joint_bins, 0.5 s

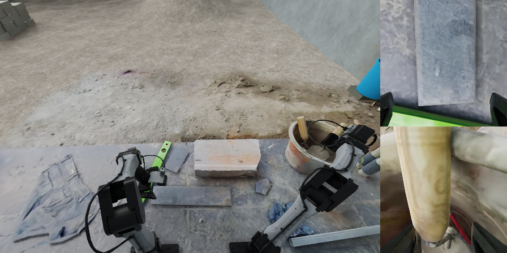R joints -52 136 129 -39 -14 3, 421 -669 168, 61 -38 -70, -68 -70 -21, 54. L joints 15 100 67 -70 20 111, 257 218 76, -11 -38 -92, -99 7 9, 98. Camera -46 44 868, 66 0 -75, -2 -100 -2

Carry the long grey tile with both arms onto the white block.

153 82 102 75 139 85 151 124 131 120 141 127 124 255
